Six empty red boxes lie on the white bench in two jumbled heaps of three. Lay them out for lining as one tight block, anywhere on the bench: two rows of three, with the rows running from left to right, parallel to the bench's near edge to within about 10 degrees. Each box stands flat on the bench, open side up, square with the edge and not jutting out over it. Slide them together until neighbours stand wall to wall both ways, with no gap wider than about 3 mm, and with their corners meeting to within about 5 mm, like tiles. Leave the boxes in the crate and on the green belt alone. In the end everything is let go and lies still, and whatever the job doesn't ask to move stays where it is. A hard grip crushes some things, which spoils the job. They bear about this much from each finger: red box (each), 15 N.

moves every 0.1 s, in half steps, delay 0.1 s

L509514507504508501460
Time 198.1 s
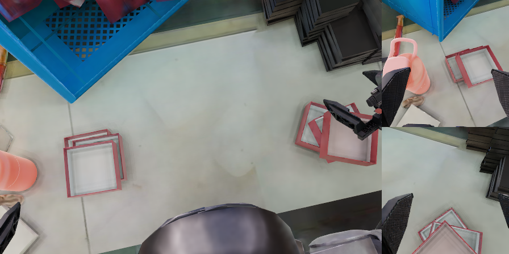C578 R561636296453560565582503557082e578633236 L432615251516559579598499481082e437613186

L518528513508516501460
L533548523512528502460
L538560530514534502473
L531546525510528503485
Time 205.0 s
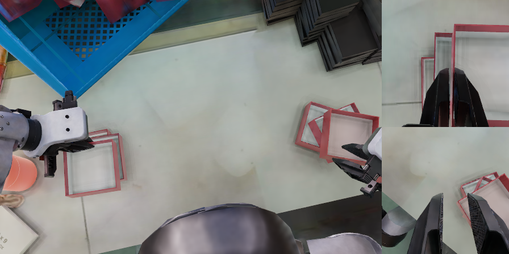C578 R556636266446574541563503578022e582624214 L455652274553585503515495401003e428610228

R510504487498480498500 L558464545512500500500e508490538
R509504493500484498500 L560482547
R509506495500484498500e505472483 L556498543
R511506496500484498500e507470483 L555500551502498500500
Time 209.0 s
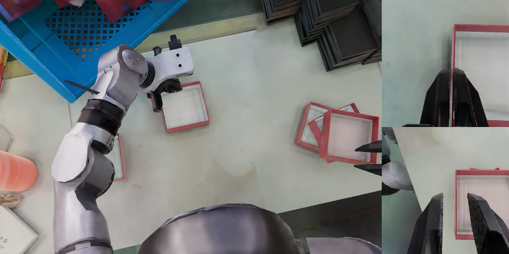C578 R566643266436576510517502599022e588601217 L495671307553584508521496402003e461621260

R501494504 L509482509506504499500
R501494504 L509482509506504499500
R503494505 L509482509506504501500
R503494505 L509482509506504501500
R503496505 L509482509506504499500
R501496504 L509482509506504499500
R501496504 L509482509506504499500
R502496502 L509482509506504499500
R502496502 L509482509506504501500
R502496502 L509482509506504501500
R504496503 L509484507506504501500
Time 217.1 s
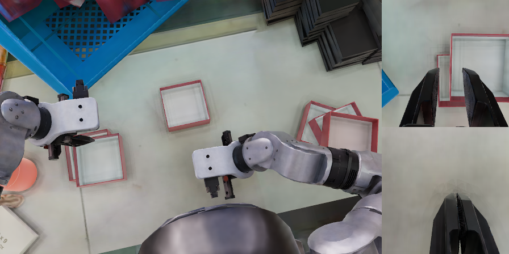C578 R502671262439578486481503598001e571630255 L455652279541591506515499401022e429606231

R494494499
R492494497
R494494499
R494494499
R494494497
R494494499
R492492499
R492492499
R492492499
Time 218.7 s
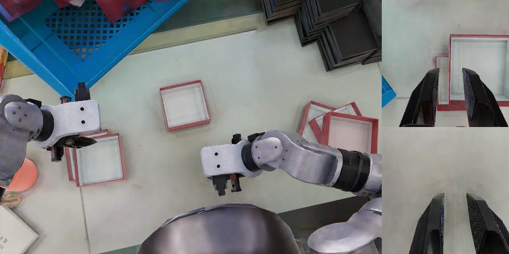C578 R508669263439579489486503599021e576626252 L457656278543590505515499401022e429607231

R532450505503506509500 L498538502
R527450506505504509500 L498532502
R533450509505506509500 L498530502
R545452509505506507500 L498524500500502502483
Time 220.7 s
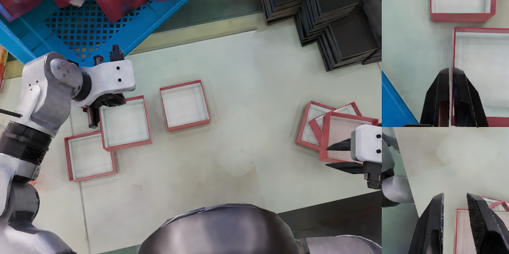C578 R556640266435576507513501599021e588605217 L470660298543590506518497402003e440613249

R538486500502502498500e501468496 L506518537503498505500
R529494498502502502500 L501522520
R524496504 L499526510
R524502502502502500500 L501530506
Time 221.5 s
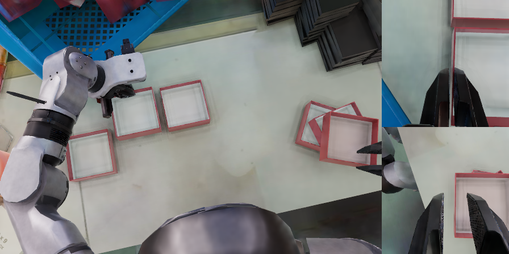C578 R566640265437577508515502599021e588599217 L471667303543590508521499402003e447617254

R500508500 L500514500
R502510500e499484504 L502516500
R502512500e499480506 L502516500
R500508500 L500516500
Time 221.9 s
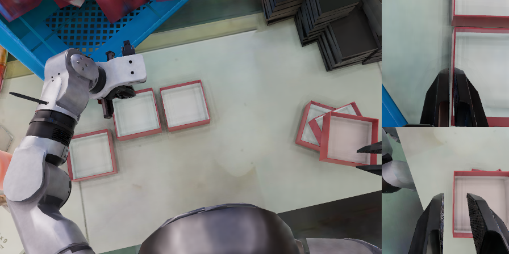C578 R567642265437578508515502599021e588598217 L471669303543590508521499402003e447617254

L500510500
L500506500
L502504498
L502504498
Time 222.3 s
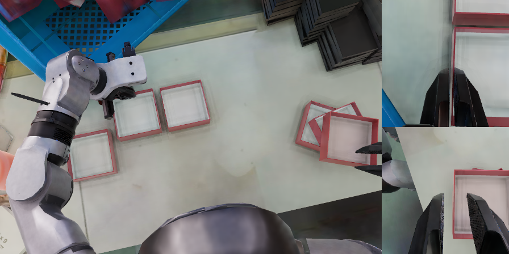C578 R566643265437577509515501599021e588597218 L471670303543590508521499402003e448618254

L502504498
hold
hold
hold
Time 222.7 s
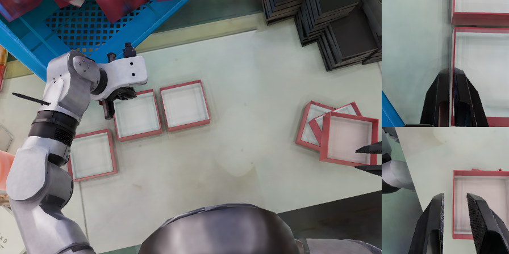C578 R566643266436577509515501599021e588597218 L471670303542590508520499402003e448618254

hold
hold
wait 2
R502510500500502500500 L506500503500498500500
R500520500 L512504504
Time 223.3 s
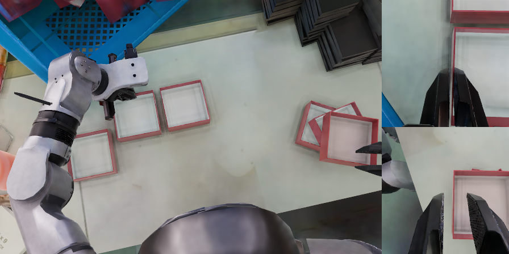C578 R566643265436577509515501599021e588597218 L471671303541591507519499402003e448618254

R502528500 L514504504
R502530500 L512504504500496500500
R502530500 L506504503
R500528502 L506504501
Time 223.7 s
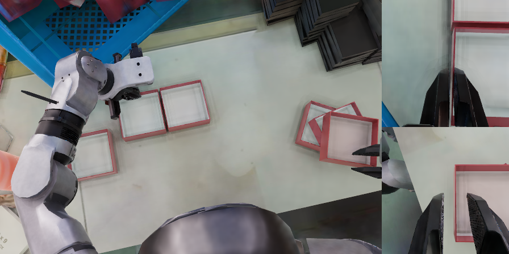C578 R567648265436576510517502599021e588598218 L473671303541591508521499402003e449619255

R500528500e502498514 L506504499
R500530500e502500514 L504504499
R498528500 L502502498
R500528500
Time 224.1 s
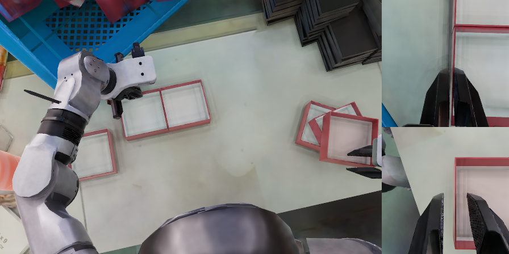C578 R567653265436576510517502599021e589598220 L474671304541591509521500402003e450619255

R500518500498500500484 L500502498500500498520
R500510500498500500484 L500502498500500498520
R498504500500498500493 L500502498500500498512
R498502500 L498502498
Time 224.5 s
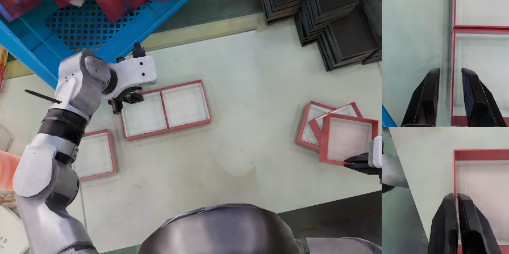C578 R567655265436576509517502599003e589599221 L475671304541591509521500402022e450619255

L498502498
hold
hold
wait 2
R500502500502500498500 L498480498
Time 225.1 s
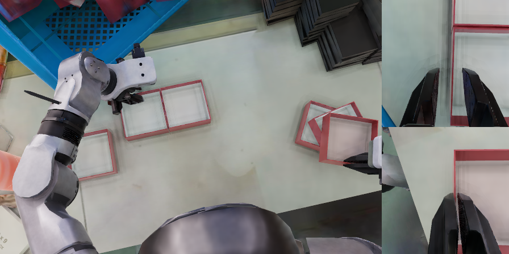C578 R567655265436576509516502599002e589600221 L474672304541591509521500402022e449618255

R500502500507500497500 L498458498
R500500500510502498500 L501440494
R502498502515502496500 L505430493
R499480504504500499500 L496448473
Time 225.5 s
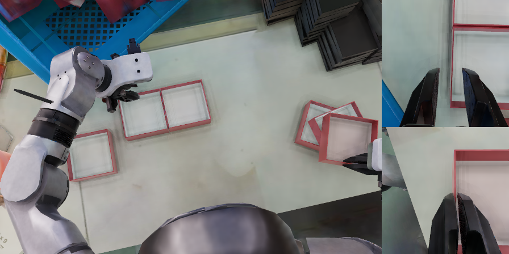C578 R567655265437576514517496598002e589600220 L473663303540591510521501402022e445616253

R495460505493498503500 L487468454
R465456517493496517500 L483486441
R439462527500494528500 L479494436
R421476527505494533500 L487496441
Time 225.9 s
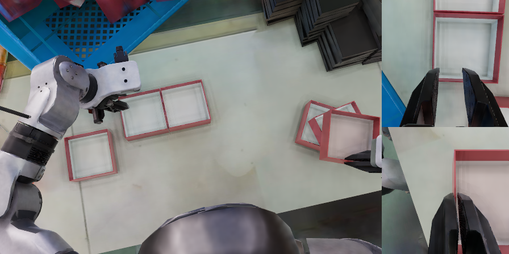C578 R562649267432572511515500599002e589599221 L468660294540591509522500402022e438613246

R416486524505494535500 L488496446501504496500
R433492518504496529500 L490494462
R431498514502494525500 L491496464
R426504509501492520500 L489496464
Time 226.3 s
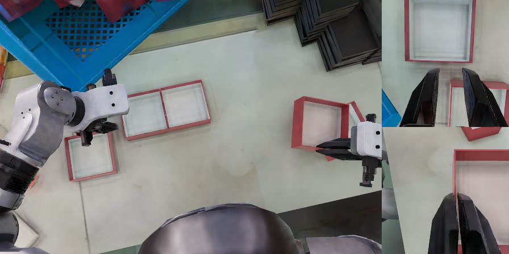C578 R550648271420560511512499599002e589602226 L464660285540591508521500402022e432612238

R422504506501490520500e500530528 L488498462
R421512498498488512500e498528526 L488498462
R422522492497488504500 L486498459500502498500
R423528484495484495500 L486498459
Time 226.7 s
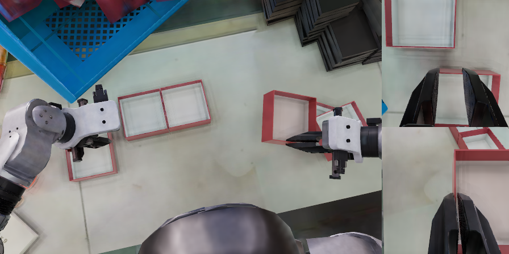C578 R536649273415552506505497600002e589606231 L460661278540591508521499402022e429609231

R424532478496484489500 L486498459
R427538473495482481500 L484498457
R440538469495484481500 L488498462
R442538467495484477500 L488498460
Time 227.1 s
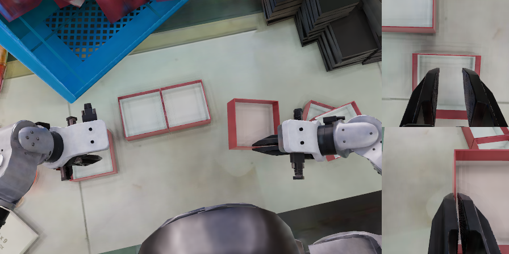C578 R523654271419558498495497600002e587611239 L456661270540591508521499402022e427605224

R441544463496484473500 L483498455501502496500
R456532471497486477500 L487500464
R462536468497488477500 L495498477
R464534472499488478500 L497500481
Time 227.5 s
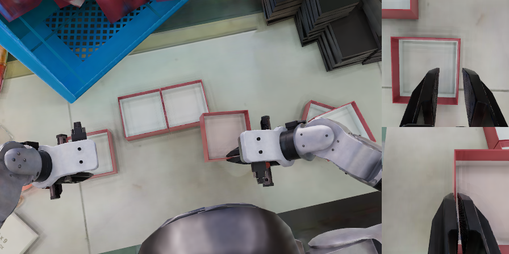C578 R514660267427567491487500599002e583617247 L454661264541591508519500402022e427601218

R461526478501488480500 L493500481
R477532478499490480500 L498502488
R482528483500492486500 L499502494
R484524487502492488500 L499504494
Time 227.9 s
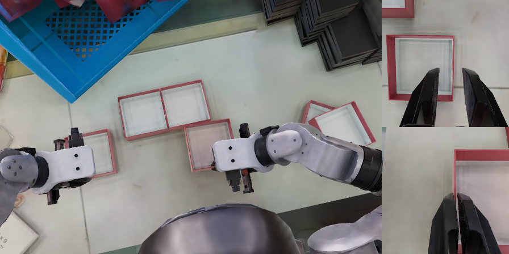C578 R507665263434574486481502598002e578623253 L453660262541591508519501402022e427600216

R485518492503494492500 L499504494
R488514496503496492500 L497504493
R494512499 L497502495
R496510501 L497502495
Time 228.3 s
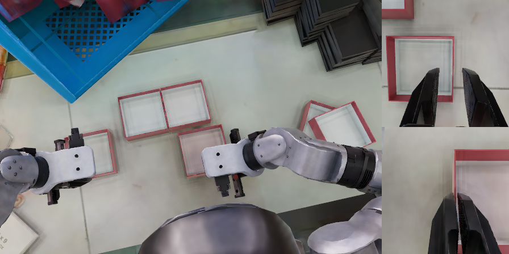C578 R505668262438577484479504598002e575626255 L453660262541591508518501402022e427600216

R498510502 L497504495
R496508501 L499502496
R494508499 L499502496
R494504499 L499504496
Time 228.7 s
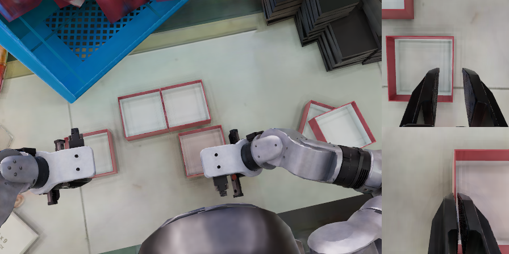C578 R506671262439578484480503598002e575627255 L453660262541591508518501402022e427600216

R494498499 L497504495
R496496499 L497502495
R496496499 L497502495
R496496499 L497502495
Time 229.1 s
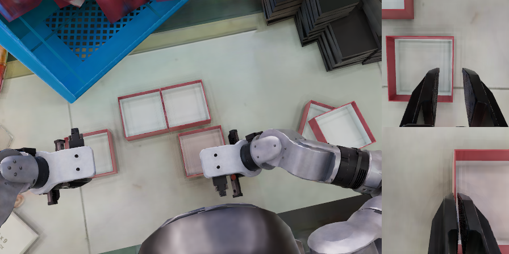C578 R506671262439578485479503598002e574627255 L453660262541591508518501402022e427600216

R496494497 L497504495
R496494497 L499502496
R496494497 L499502496
R496494499 L497504495
R496494499 L497504495
R496494499 L497502495
R496494499 L499502496
R496494499 L499504496
R496496499 L497504495
R498496500 L497502495
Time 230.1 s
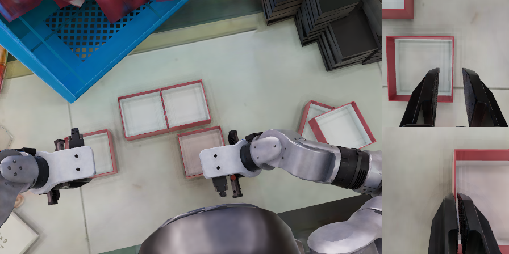C578 R505671262439577484479503598002e574627255 L453660262541591508518501402022e427600216

L497502495
L497504495
L497504495
L497502495
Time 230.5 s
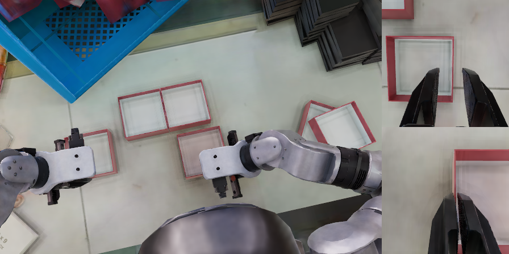C578 R505670262438577484478502598002e574627255 L453660262541591508518501402022e427600216

L499502496
L497504495
L497504495
L497502495
L499502496
L499504496
R497504510 L497504495
R491506517502500502500 L497504495
R489508519 L497502495
R488508514 L499502496
R488506510 L499522496
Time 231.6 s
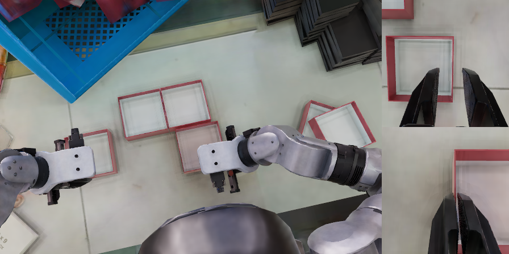C578 R504671265438577486479501598002e573628256 L453660262541591508518501402022e427600217

R489506506 L497542495496498499500
R490504502 L495556495
R490504500 L491558495
R494504499 L493548495
